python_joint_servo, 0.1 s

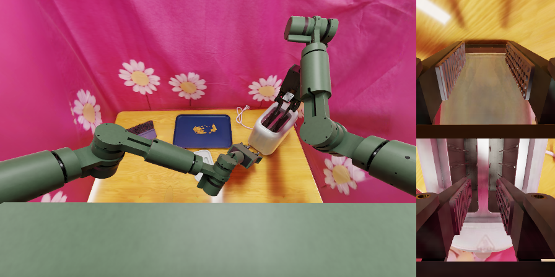R joints -33 113 117 -57 144 -106 35, 552 -316 173, 0 0 -100, 68 73 0, 27. L joints -140 -119 -145 -51 -18 45 94, 426 -203 51, 49 -46 -75, 68 73 0, 43. Camera 63 7 745, 53 0 -85, 0 -100 0
right.servo_j([-0.578, 1.971, 2.039, -0.990, 2.515, -1.842, 0.614])
right.gripper.move(0.027)
left.servo_j([-2.441, -2.078, -2.524, -0.896, -0.313, 0.782, 1.633])
left.gripper.move(0.043)

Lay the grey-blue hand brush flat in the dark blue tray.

right.servo_j([-0.553, 1.971, 2.040, -0.988, 2.511, -1.865, 0.615])
right.gripper.move(0.028)
left.servo_j([-2.468, -2.070, -2.536, -0.937, -0.326, 0.806, 1.630])
left.gripper.move(0.044)
